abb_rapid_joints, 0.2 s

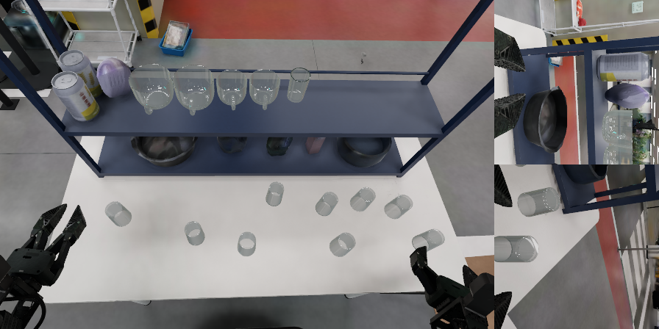R joints 48 -12 -30 -133 -39 21 -19, 301 -507 121, 78 -44 -45, -50 -87 0, 93. L joints 37 16 34 -133 28 22 -21, 401 390 205, 96 -13 -26, -14 -99 0, 28. Camera 148 16 849, 49 -5 -87, -3 -100 3
T_ROB_R: MoveAbsJ [47.9,-11.9,-29.6,-133.2,-39.4,20.9,-18.9], vmax, fine, tool0;
T_ROB_R: g_MoveTo 93.2;
T_ROB_L: MoveAbsJ [37.3,15.9,33.8,-133.4,27.9,22.2,-20.7], vmax, fine, tool0;
T_ROB_L: g_MoveTo 28.0;

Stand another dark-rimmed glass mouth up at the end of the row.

T_ROB_R: MoveAbsJ [47.8,-11.9,-29.3,-132.7,-39.2,20.5,-18.7], vmax, fine, tool0;
T_ROB_R: g_MoveTo 93.8;
T_ROB_L: g_MoveTo 29.6;
